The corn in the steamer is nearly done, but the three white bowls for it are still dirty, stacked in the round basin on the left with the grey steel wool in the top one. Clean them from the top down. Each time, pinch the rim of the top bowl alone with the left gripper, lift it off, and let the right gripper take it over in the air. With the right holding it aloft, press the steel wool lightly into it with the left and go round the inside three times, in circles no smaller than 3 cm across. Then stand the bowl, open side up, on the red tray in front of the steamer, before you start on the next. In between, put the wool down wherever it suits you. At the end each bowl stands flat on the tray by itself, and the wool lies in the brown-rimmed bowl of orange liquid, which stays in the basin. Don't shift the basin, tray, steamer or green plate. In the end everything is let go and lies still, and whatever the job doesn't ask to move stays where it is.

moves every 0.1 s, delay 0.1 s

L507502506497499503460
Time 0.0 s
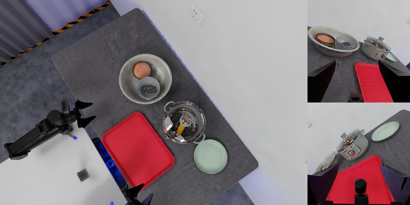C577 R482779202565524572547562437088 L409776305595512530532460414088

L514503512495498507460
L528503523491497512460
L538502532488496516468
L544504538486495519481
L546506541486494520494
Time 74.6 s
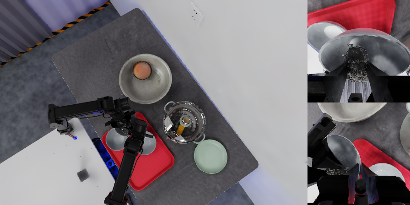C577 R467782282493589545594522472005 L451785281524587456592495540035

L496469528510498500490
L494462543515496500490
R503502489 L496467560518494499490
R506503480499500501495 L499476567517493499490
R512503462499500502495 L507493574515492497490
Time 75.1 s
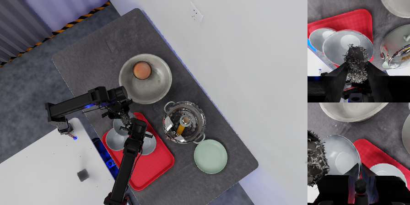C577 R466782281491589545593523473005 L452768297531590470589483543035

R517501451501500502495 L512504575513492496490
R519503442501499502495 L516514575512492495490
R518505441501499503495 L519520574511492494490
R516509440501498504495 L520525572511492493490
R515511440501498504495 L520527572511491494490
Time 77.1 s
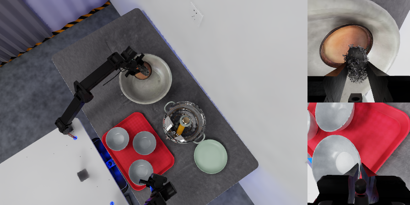C577 R486805215480587546590535472005 L473803375552585509564454562035

R496500498 L499501504
R498500499
hold
hold
hold
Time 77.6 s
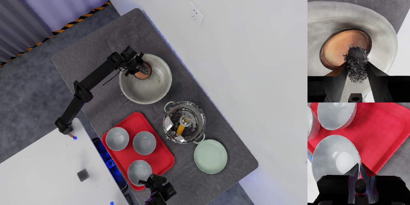C577 R485805215478586546589537473005 L473803376551585511564454562035

hold
R500504500 L499503500
R500508500 L499505501499500502490
R500511500 L498507501
R502513501 L496510500498500503490
R502512501 L496514501497500503490
R502511501500500500495 L496513501498500503490
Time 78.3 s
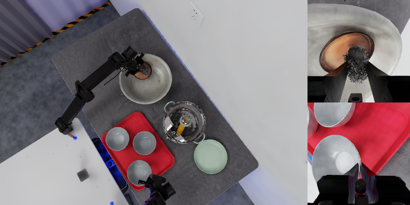C577 R484808214477586545589538473005 L473806376549586510564456562035

R502509501 L496513500498501503490
R501508501 L497511499
R501506501 L498509499
R501505501 L499505500
R501503501500500500521 L500499500501500499516
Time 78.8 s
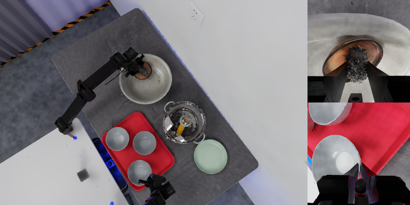C577 R484812214477586545589538473005 L472812377546588508566460564035

R501502501500500501521 L499499500500500500516
R502503499498500499515 L500495501501500499513
R504505496496500498500 L500496500
R505505496496500498500
R504504497497500498500 L499497499
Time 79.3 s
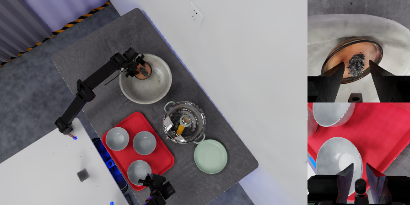C577 R484812215475585547588540474025 L472813377547588508566459563050

R503503498 L499498499
R504494495 L495490499
R505486492 L491484498
R506469487 L479472493
R506457483 L470464488
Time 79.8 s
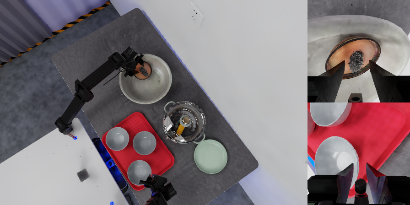C577 R486809213477586546588538472025 L469808376547588509565459564050

R505449483499500500540 L464459484500501500535
R502447484499499501540 L461461481500501500535
R499453487499499502540 L459467477499502500521
R498460489499499502525 L458470475
R497471493499499502512 L462475477
